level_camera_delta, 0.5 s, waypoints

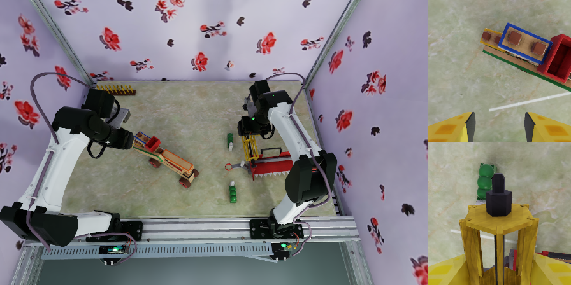R 150 743 454, -18 97 14, 97 16 17, 43. L -302 683 377, 6 95 29, 98 -1 -19, 40. Camera 912, 2 88 48, 100 -2 0

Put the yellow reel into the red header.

R535495466484552507457 L500500500500500501501
